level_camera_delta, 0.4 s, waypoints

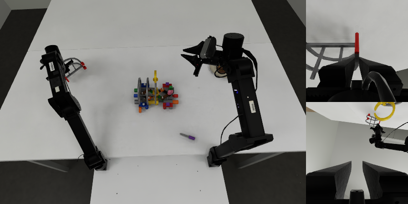R 118 530 521, -86 23 45, -40 24 -89, 21. L -559 817 653, -37 87 32, -65 0 -76, 8. Camera 908, -2 87 49, 100 2 0

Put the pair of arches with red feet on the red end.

R500500500500500500499 L500495502502500501492
